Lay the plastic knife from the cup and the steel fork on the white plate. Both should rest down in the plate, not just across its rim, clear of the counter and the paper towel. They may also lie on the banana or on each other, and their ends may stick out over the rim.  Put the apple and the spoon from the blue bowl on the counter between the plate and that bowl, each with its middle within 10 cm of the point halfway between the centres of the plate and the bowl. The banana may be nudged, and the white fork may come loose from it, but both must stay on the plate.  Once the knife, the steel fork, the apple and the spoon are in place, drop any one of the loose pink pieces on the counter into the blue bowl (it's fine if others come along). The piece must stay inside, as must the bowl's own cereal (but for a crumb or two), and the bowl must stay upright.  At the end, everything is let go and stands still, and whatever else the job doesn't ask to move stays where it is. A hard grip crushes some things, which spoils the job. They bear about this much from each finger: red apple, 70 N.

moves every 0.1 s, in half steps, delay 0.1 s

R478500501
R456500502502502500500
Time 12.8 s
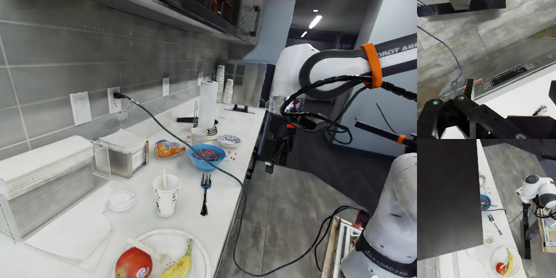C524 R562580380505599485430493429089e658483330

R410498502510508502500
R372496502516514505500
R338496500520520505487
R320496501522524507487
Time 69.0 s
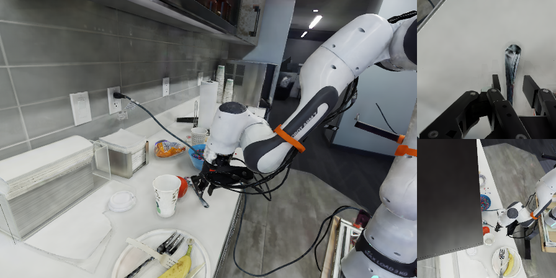C524 R512618396489598518411498455034e611485365

R594416635494512498500
R599414649494512498500
R597426659494514500500
R590434662492514500500
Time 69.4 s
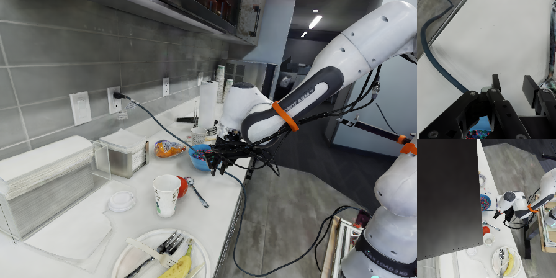C524 R524607416492599515408498461034e618482359

R578454666488514499500
R570470670486514497500
R562490675484514497500
R552510679482514499500
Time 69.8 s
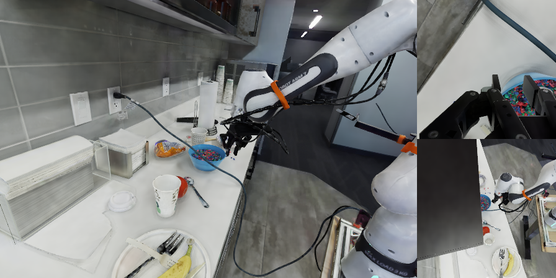C524 R538599442495599513405499469034e621482362

R547530684482514499500
R547544690484512497500
R543554686486512495500
R539558682486512495500
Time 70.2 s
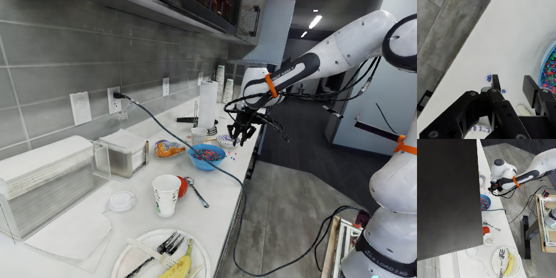C524 R549600467497600506403498477034e620487378

R527562649490508496500
R516564623492506496500
R504550578494502496500
R496532544
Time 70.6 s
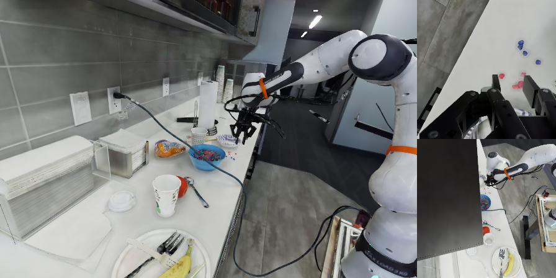C524 R555609489499600500401499484034e619497395

R493514524
R493502514
R496500510
R496502506
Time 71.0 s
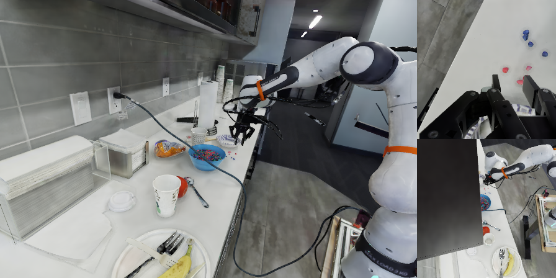C524 R554610491499600499401499484034e618500399

R498506506
R500508504
R502506504
R504504504
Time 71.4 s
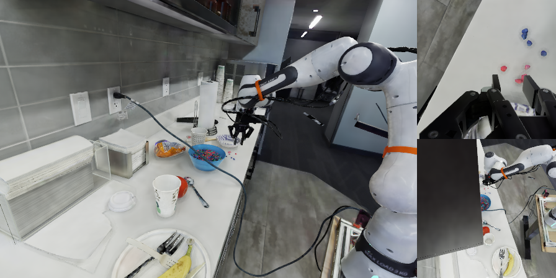C524 R554610491500600499401500483034e617500399

hold
hold
hold
hold
